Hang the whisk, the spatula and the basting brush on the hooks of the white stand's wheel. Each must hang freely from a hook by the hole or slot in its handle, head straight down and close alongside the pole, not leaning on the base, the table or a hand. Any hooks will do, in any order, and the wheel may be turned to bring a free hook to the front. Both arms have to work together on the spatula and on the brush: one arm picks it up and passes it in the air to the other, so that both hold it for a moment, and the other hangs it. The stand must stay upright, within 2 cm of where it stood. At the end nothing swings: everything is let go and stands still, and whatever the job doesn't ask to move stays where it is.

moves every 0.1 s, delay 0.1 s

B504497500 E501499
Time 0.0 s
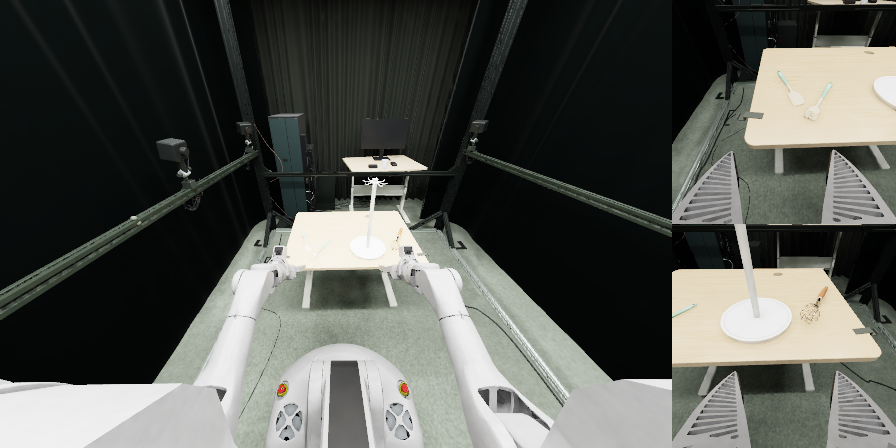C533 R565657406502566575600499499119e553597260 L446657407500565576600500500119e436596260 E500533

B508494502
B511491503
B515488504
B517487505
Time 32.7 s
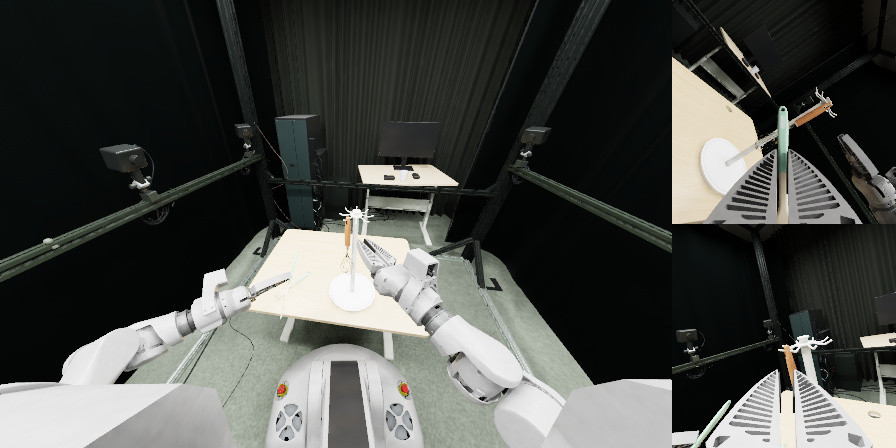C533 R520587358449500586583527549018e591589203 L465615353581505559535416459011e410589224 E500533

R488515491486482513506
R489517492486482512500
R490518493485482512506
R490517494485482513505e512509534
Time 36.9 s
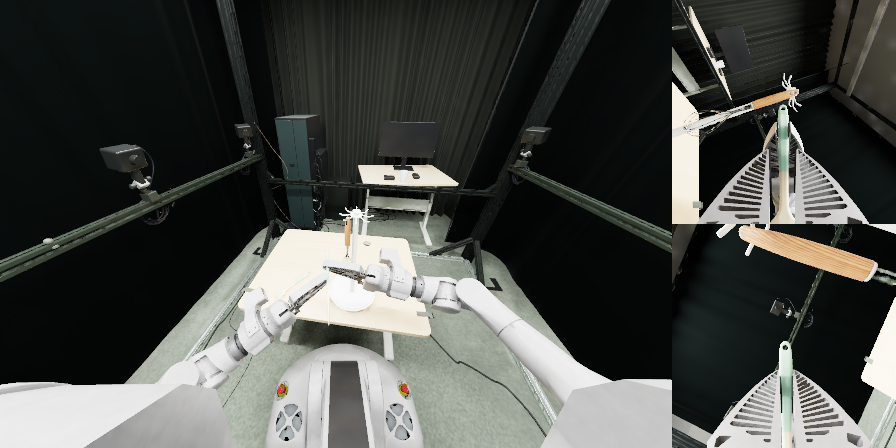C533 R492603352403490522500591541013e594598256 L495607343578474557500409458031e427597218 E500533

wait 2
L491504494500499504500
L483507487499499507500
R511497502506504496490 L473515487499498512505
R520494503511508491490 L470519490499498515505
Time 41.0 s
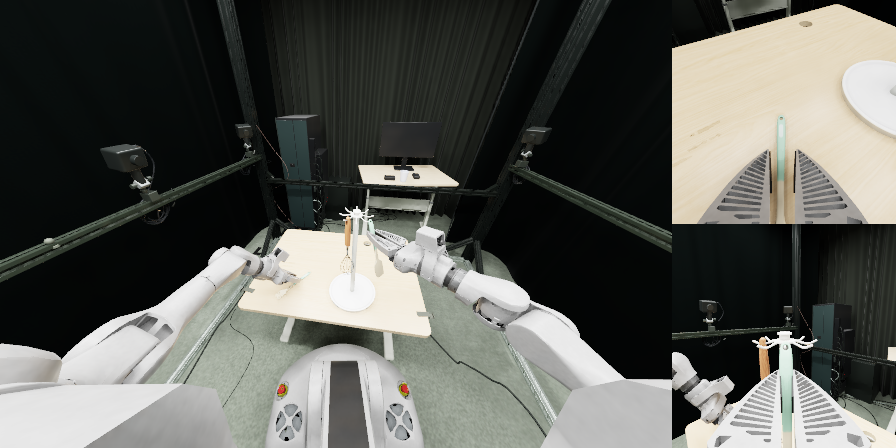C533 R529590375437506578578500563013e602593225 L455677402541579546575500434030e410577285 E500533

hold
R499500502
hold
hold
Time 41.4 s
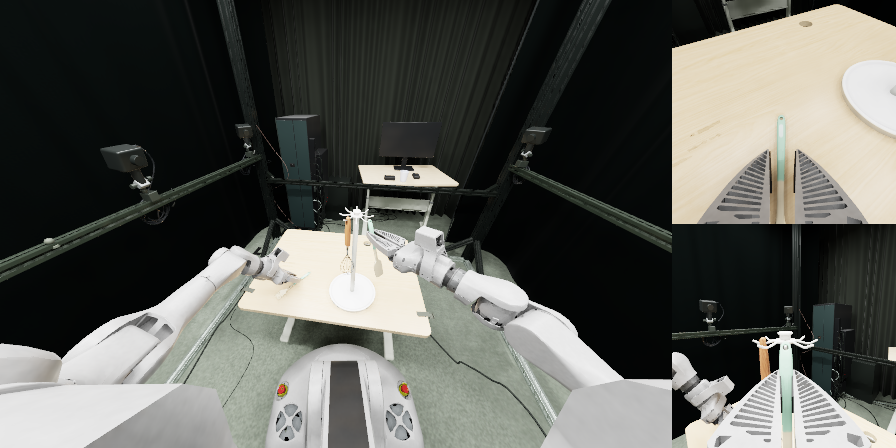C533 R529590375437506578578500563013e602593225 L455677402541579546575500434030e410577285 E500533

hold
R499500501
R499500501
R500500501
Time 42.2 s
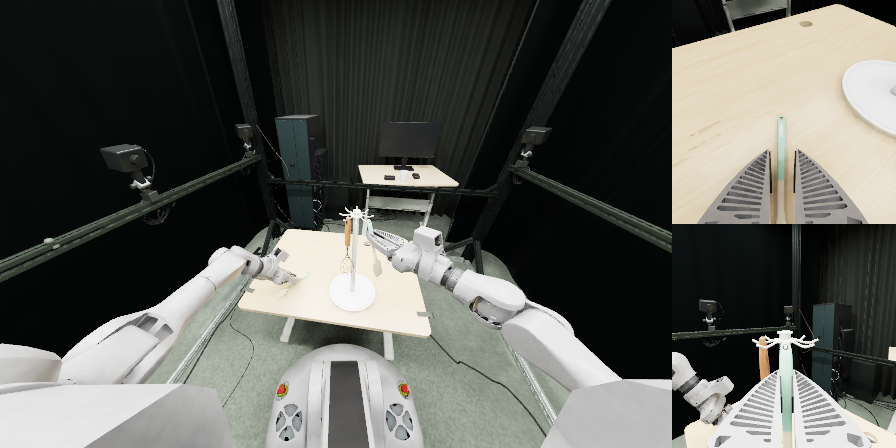C533 R528590376437506578578500563013e602593226 L455677402541579546575500434030e410577285 E500533

R499500502
hold
hold
hold
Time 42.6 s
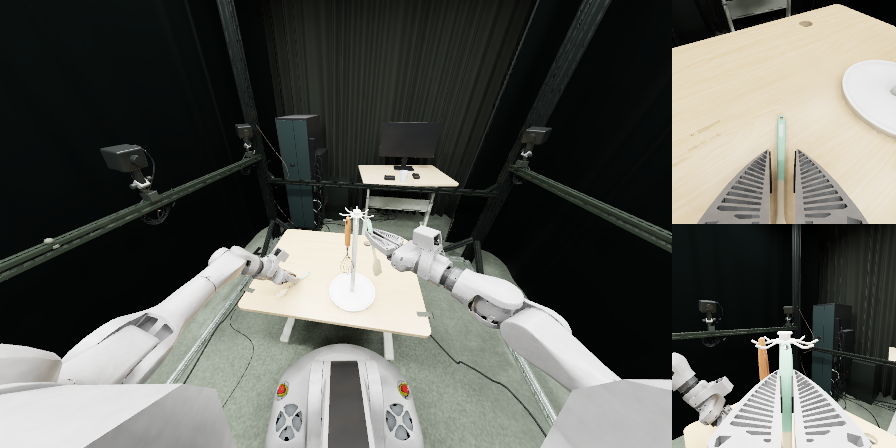C533 R528590376437505578578500563013e602593226 L455677402541579546575500434030e410577285 E500533

R498502501
R497503502
R497502504502500501490
R497501505504500503490
R495500506506500505490
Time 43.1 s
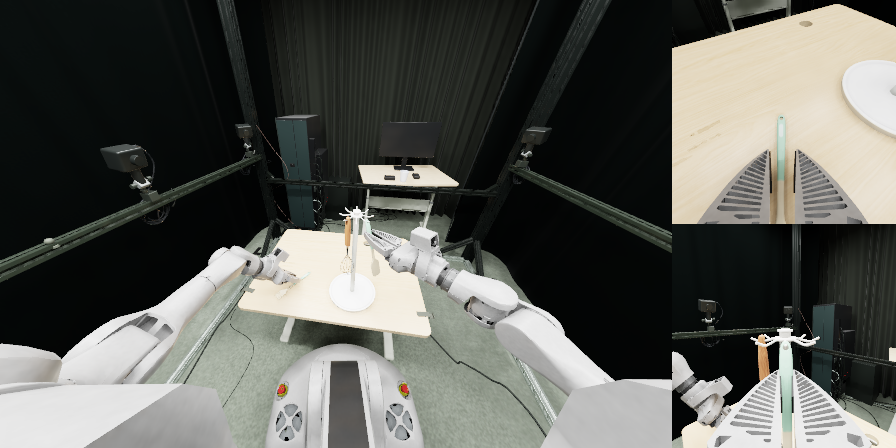C533 R527592377437504578578500563013e600595227 L455677402541579546575500434030e410577285 E500533

R495500507508500507490
R496499507510500508490
R497500507511501509490
R498499506509501507490
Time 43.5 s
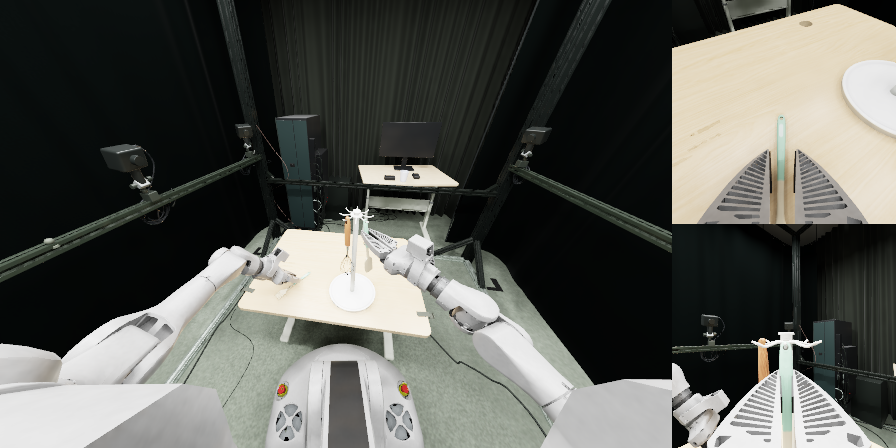C533 R524592380438486577578500563013e592599229 L455677402541579546575500434030e410577285 E500533

R498499506507500506490
R499500503504500503490
hold
hold
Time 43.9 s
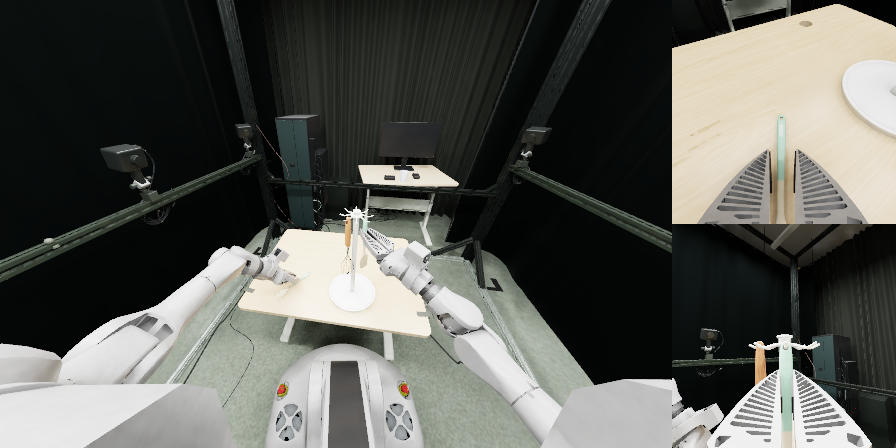C533 R524591381439478576578500562013e586601232 L455677402541579546575500434030e410577285 E500533

hold
hold
L499502500
L498503500
L498504500
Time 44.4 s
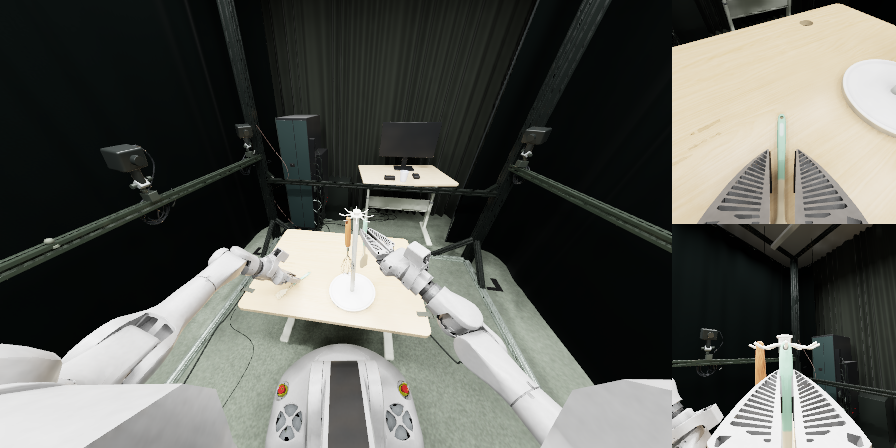C533 R524592381439478576578500562013e586601232 L455678402541579546576499434030e410577285 E500533

L499504500500501500500
L501502500
L503502501
L503503501
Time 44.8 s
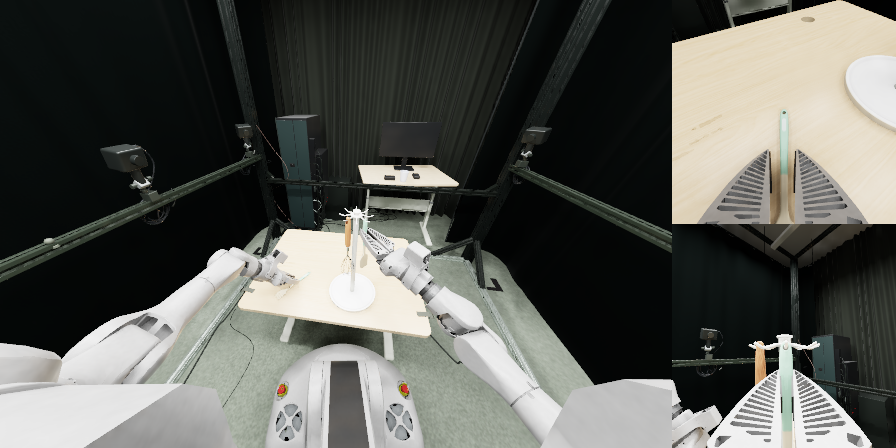C533 R524592381439478576578500562013e586601232 L453679402540579546576499434030e410577285 E500533

L504504501
L504504501
L504503501
L503501501
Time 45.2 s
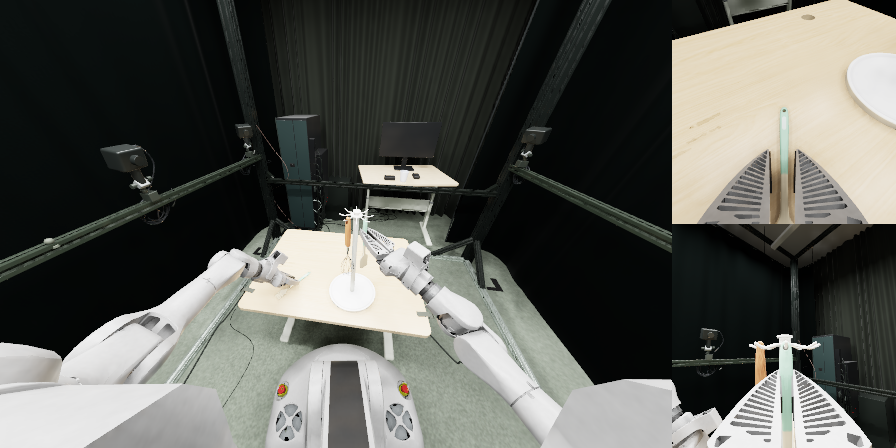C533 R524592381439478576578500562013e586601232 L453681402541579546575499434030e410577286 E500533

L503501501
L503501501
L504501501
L504501501
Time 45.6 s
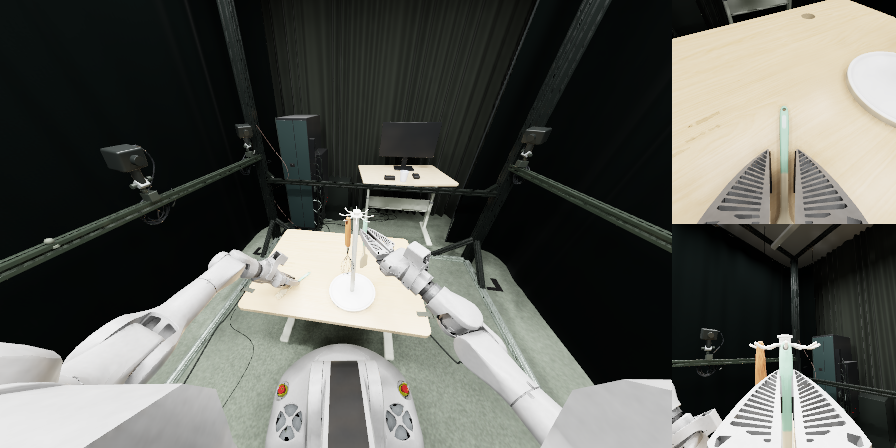C533 R524592381439478576578500562013e586601232 L453681402541579546575499434030e411577286 E500533

L503501501
L500500500
hold
hold
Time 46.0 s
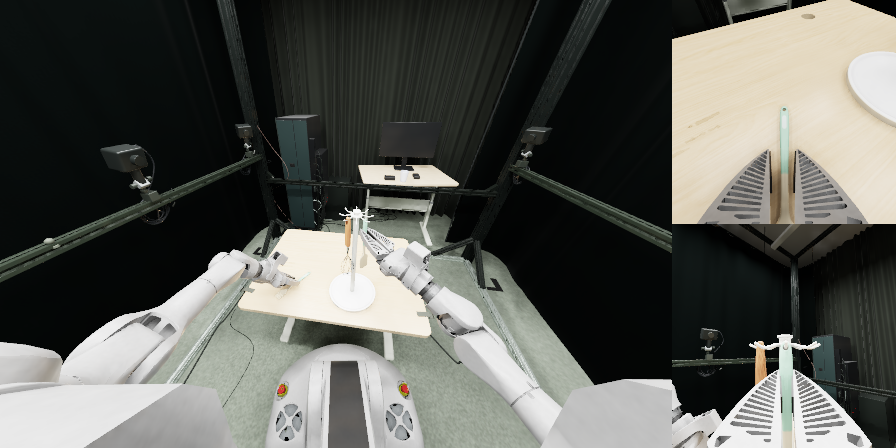C533 R524592381439478576578500562013e586601232 L453681402541579546575499434030e411577286 E500533

hold
L504501500500501500470
L506502500500501500470
L506501501500501500490
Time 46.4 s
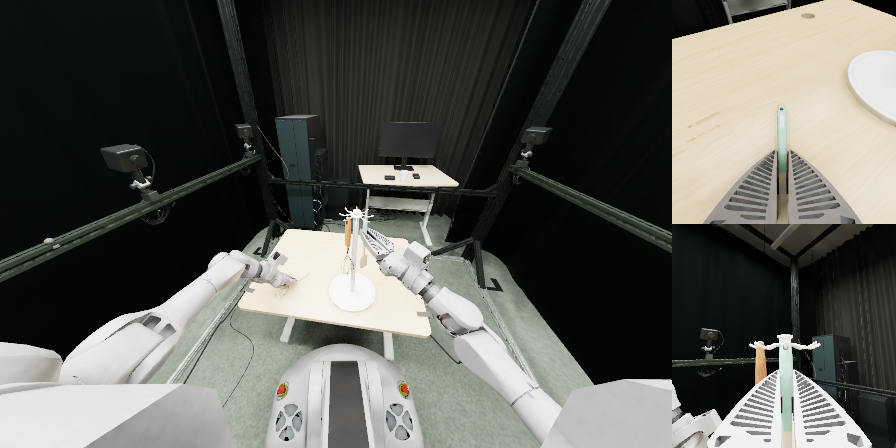C533 R524592381439478576578500562013e586601232 L453682402541579546575500434009e411577286 E500533

L505500500500501500492
L505500500500500500492
L504501500500500499492
L502501499
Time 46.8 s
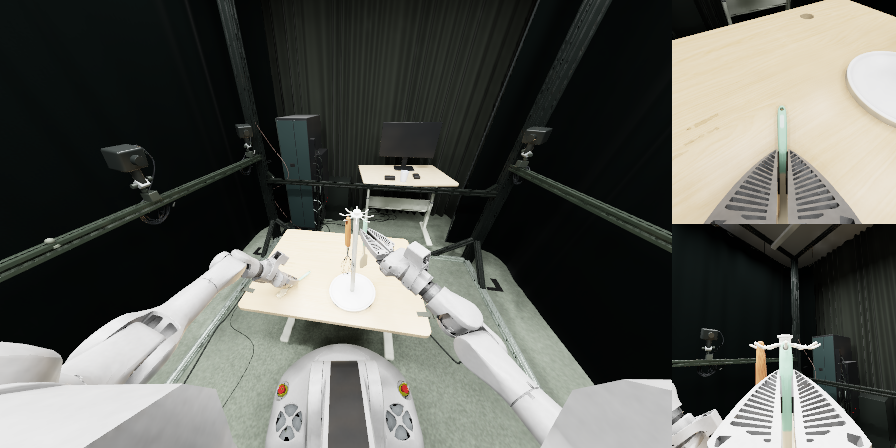C533 R524592381439478576578500562013e586601232 L454682402541579546575500434009e411577287 E500533

L502500500
L502500500
L502501500
R500500500500500500514 L502501500
R500500500500500500507 L502500500
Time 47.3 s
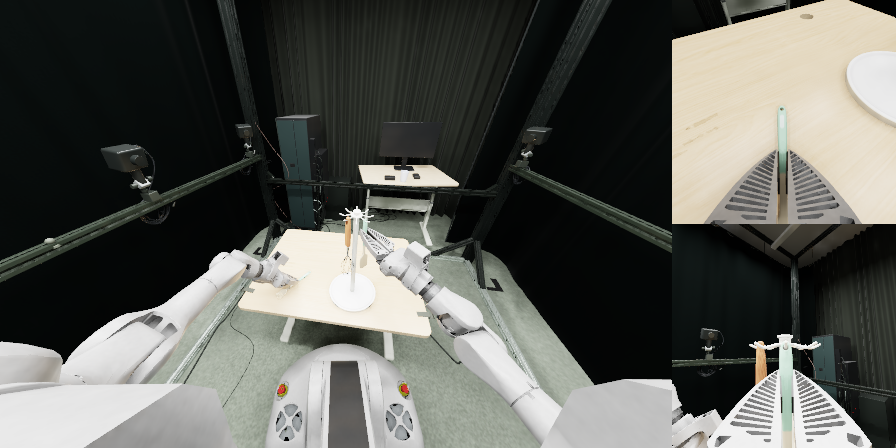C533 R524592381439478576578500562014e586601232 L454682402541579546575500434009e411577287 E500533

R500500501500500500506 L502500500
L502500500
L502501500
L502501500
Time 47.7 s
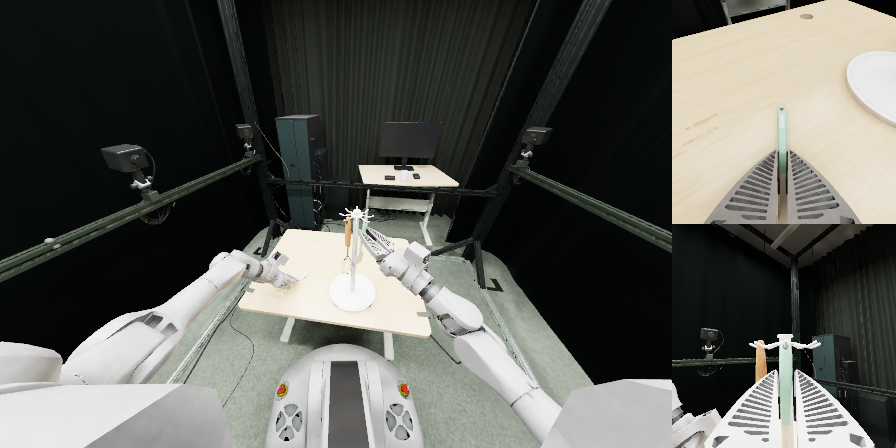C533 R524592381439478576578500562020e586601232 L454682402541579546575500434009e411577287 E500533

R500499500500500500510 L502500500
R500499500500500500510 L502500500
R500499500500500500506 L502500500
L502501500
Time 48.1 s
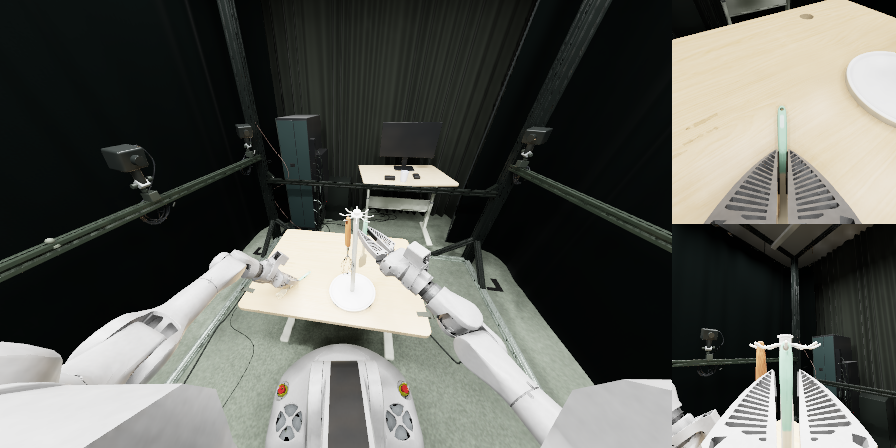C533 R524591381439478576578500562029e586602232 L454682402541579546575500434009e411577287 E500533

L502501500
L502500500
R507501492498500499500
R514501484496500497500 L502500500
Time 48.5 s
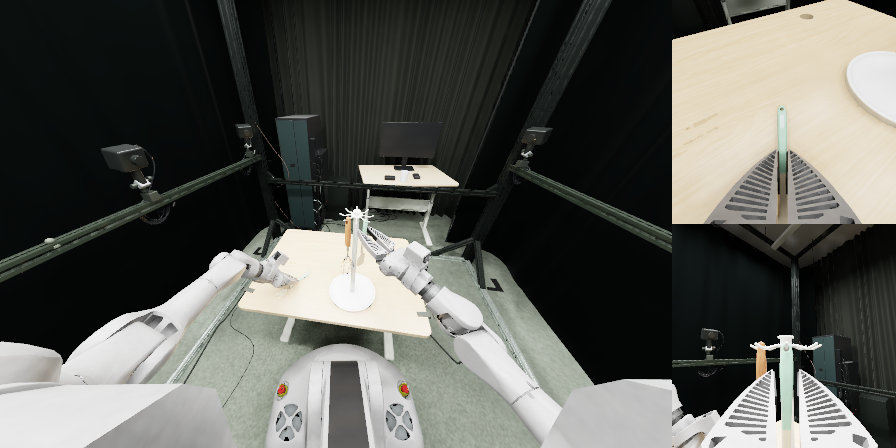C533 R525591380439479576578500563029e588600230 L454682402541579546575500434009e411577287 E500533

R521499483496498496494 L502501500
R524498485495495496494
R528490503496489497474
R530483518497483497478
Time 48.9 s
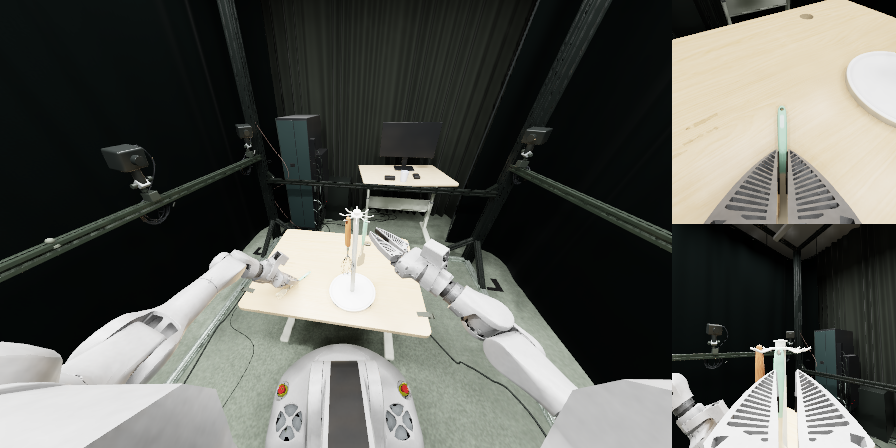C533 R534589375432486572573501569005e597596232 L454682402541579546575500434009e411577287 E500533

R521478537499483497495 L502500500
R508477548500484497500 L502500500
R494481535500490498500 L502501500
R490482521501496499500 L502501500
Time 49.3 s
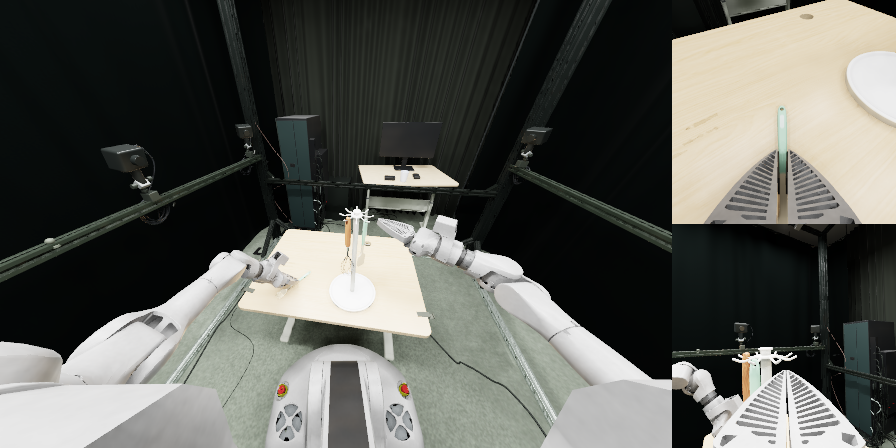C533 R537582389418490556556500583000e604594252 L454682403541579546575500434009e411577287 E500533

R483493504
R483497500
R488499495500503500500
R495501492500507500500
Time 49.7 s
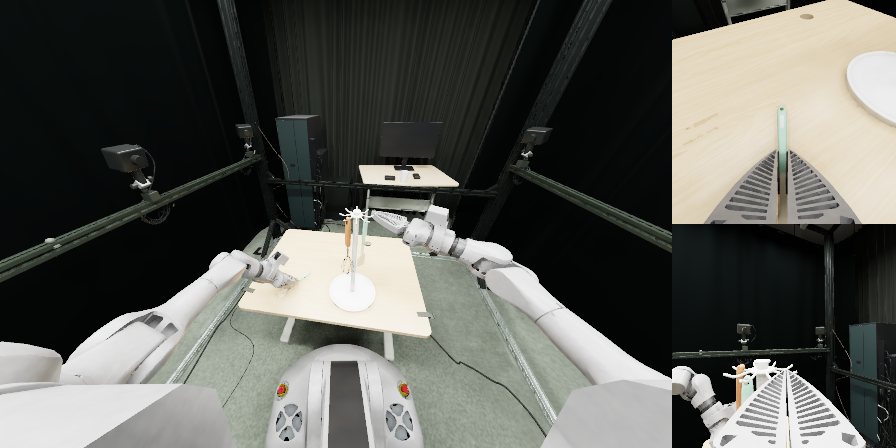C533 R531580390418490556557499583000e603594254 L454682403541579546575500434009e411577287 E500533

R499503488500510500500
R498503485500512500500
R497503483499513501500e490505455
R496502483499513501500e486505456
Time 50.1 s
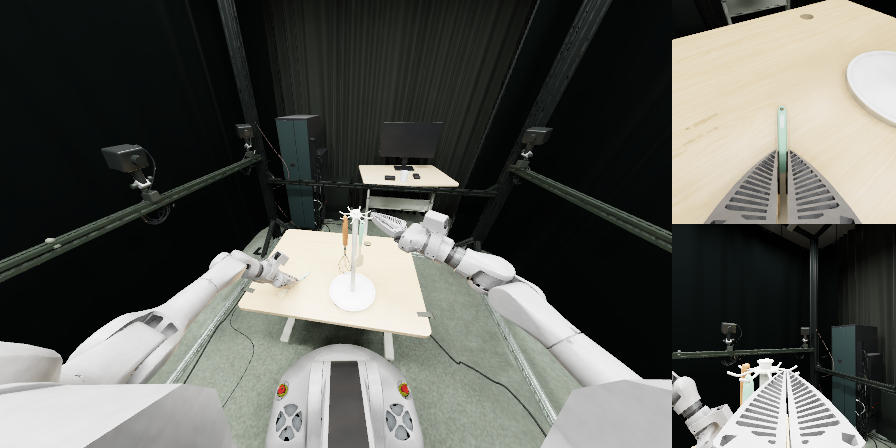C533 R531580386427490567568499574000e603595243 L454682403541579546575500434009e411577287 E500533

R494503484499513501500
R494503485499514501500
R491503486499514501500 L501494498
R490503487499513501500 L500487498
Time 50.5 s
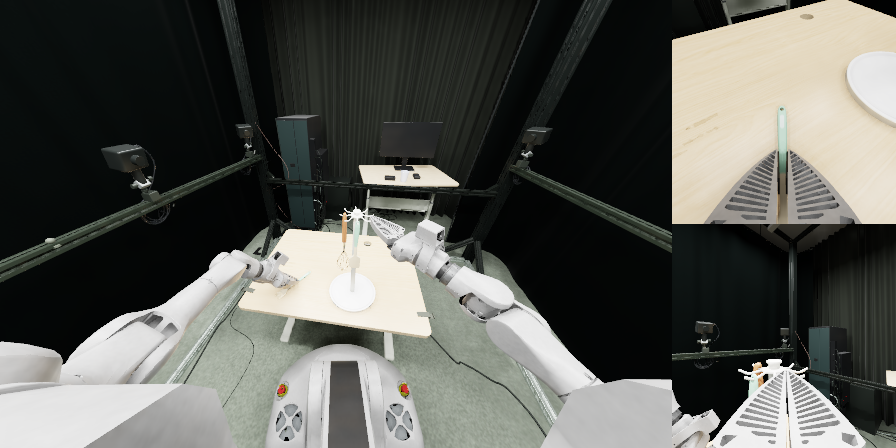C533 R529580380443490582582499557000e596596227 L455681402541579546575500433009e410577286 E500533

R490501489500513501500 L497478497
R490501490500513501500 L497474495
R489500492499513501500 L500473491500500497492
R489500494499514501500 L503474487499499495492
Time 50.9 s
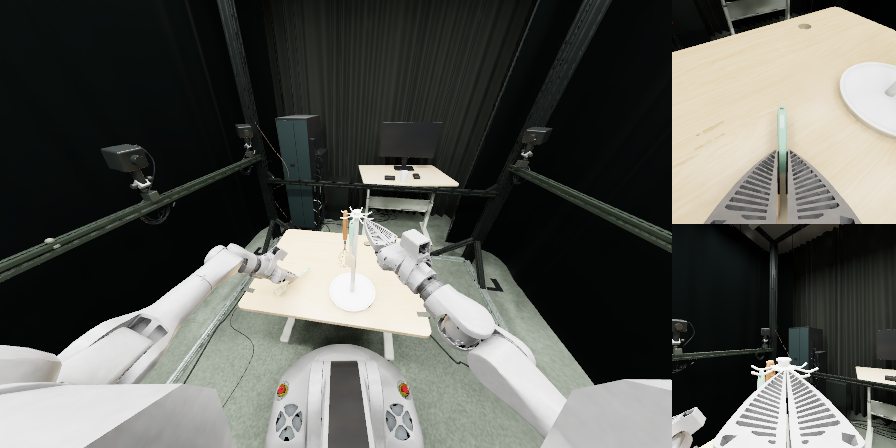C533 R524581376459490591591499541000e587597218 L455671401543578546575499433009e407577282 E500533

R491499497500512501500 L508476481498498489492
R493499499500509501500 L514477477497498484492
R501498490500505500500 L516479473496498482492
R508498480 L517479472496498482492
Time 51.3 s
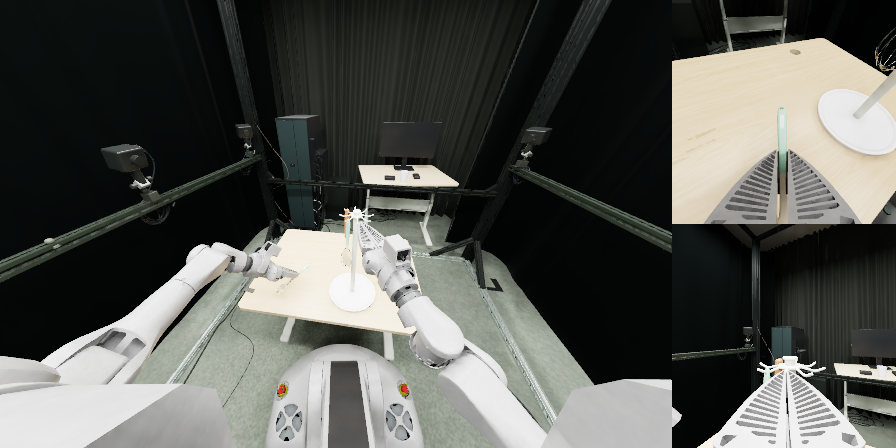C533 R521581374471490595596499529000e580597213 L459661395554571546575485436009e403577275 E500533

R511503471500501500514 L517479472496497482492
R510505466500500500509 L518480471496497482492
R503510471495494505513 L520480471497498481492
R496514478491489509506 L520479471497498481492
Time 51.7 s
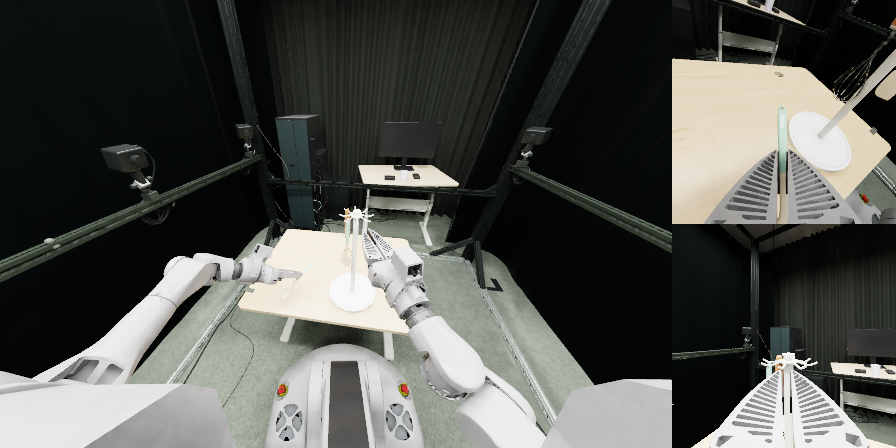C533 R524583362469492595595503531010e585591204 L466650384570555546570461440009e401581264 E500533

R492513485488485512507 L520477472497498481492
R492511489486483513505 L520478472496498482492
R489512491486482513506 L519478472496498482492
R488514491486482513500 L519477473496498481492
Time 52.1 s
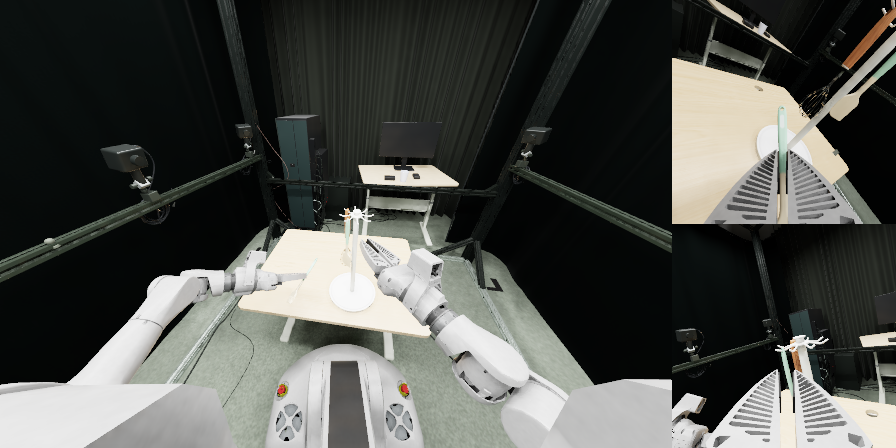C533 R521587358449500586583527549018e593588203 L473640374580537547559442444009e403585253 E500533

R489516493486483513506 L519477473496497481492
R490516494486483513505 L519476473497497481492
R490515495486482513506 L520476472497498481492
R491515496486482512500 L519476473497498481492
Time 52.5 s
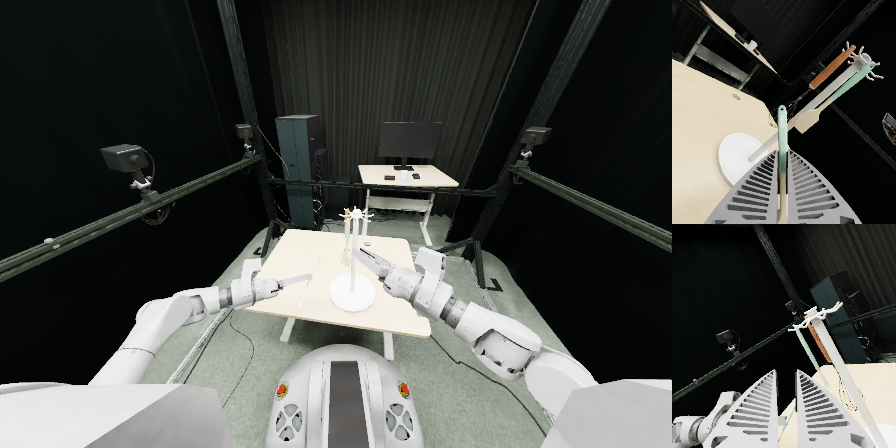C533 R516593354428504569560554559025e600589213 L480629364586517549544427448009e407590242 E500533

R492514497486483512506e511509539 L518475474497497481492
R493513497486483512505e507510541 L518476474496497481492
R493512498486483513506 L518475474496498481492
R492512498486483513500 L517475474497498481492
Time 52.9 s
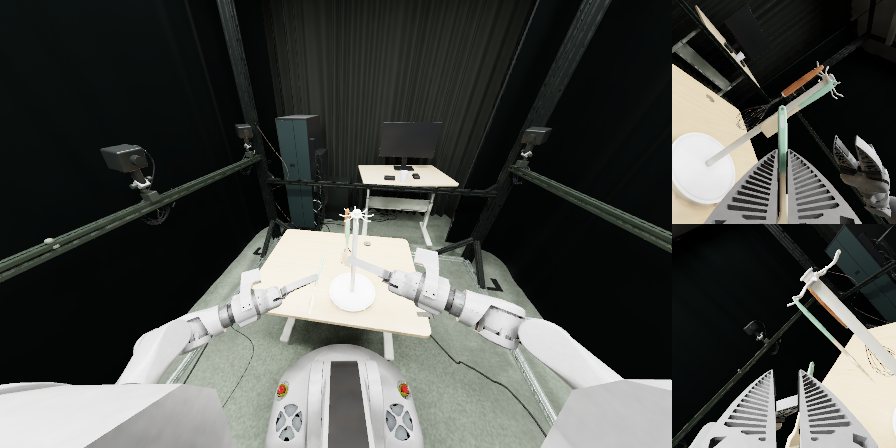C533 R512598351414503551537573558031e604592226 L487621356586499551528417452009e413593233 E500533

R493511499487483513506 L516474474497497481492
R493510499487483513505 L516474475497497481492
R496507502489487511505 L513478479497497484492
R498504504491490509500 L511483482498498487492
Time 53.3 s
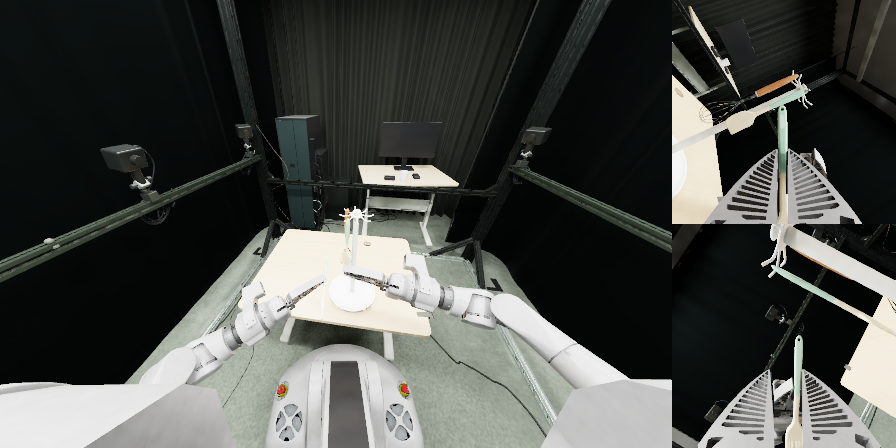C533 R508604347404493527506589546038e604594245 L494610345580478555506410456009e422596222 E500533

R499500504496495506500 L507490490499499492492
R501498505 L503495497500500497492
R500499503 L500497500
L500497500
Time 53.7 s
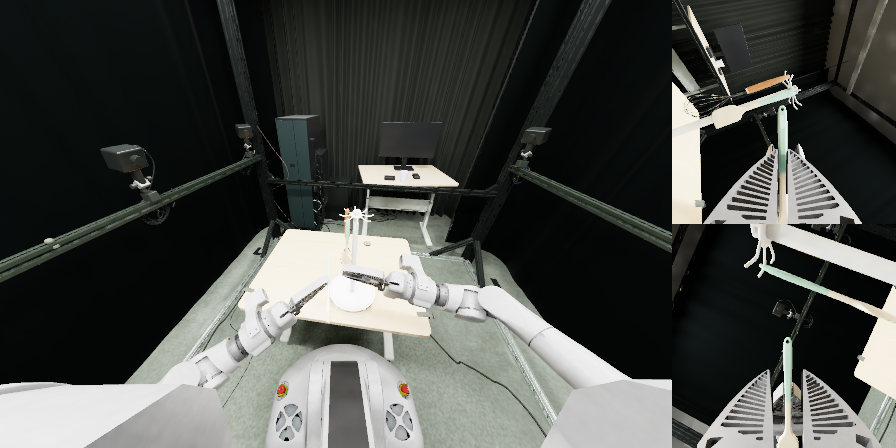C533 R507604348403489523500590543039e603595252 L495608343579474556500410457009e426596219 E500533

L500497500
L500498500
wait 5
R485498504499500500500
R470495507498501500500
